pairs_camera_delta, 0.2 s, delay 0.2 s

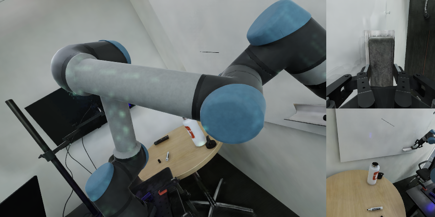R 419 9 310, 83 52 17, -53 85 -1, 42. Camera 546, -50 -85 -18

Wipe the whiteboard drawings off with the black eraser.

position x=+4 y=+3 z=-3 rotation rx=+0.0 ry=+0.2 rz=-0.1 grip=-39
